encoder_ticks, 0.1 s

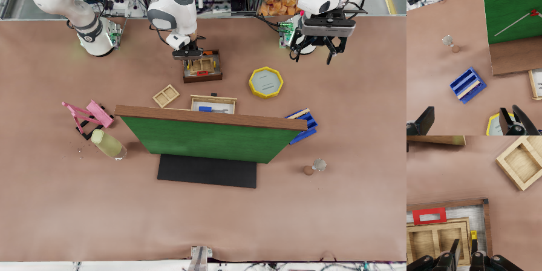R joints 51 12 19 -137 -12 150 79, 155 -50 78, 0 0 -100, 2 -100 0, 17. L joints -69 -46 29 -143 40 110 -42, 389 366 389, 36 7 -93, -22 -96 -16, 85. Camera 870 30 1042, -34 -1 -94, 0 100 -2
2632,2189,2264,488,1913,3750,2952,17,1267,1529,2372,427,2501,3304,1570,85

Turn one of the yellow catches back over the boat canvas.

2621,2171,2272,469,1926,3753,2935,17,1267,1529,2372,427,2501,3304,1570,85
